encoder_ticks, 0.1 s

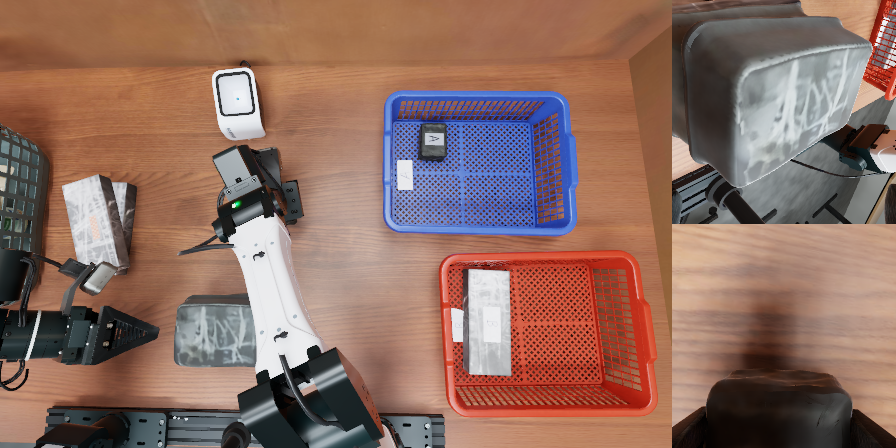R joints 25 126 95 -45 6 15, 444 -55 40, 30 3 -95, 18 -98 2, 53. L joints -5 83 69 -80 45 -12, 210 107 209, -12 -70 -70, 14 -71 69, 85. Camera 305 -196 699, 13 4 -99, 1 -100 -4
2330,3485,3129,1538,2113,2222,53,1996,2987,2829,1142,2561,1915,85

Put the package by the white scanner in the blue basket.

2286,3405,3195,1439,2099,2190,13,1996,2987,2829,1142,2561,1915,86
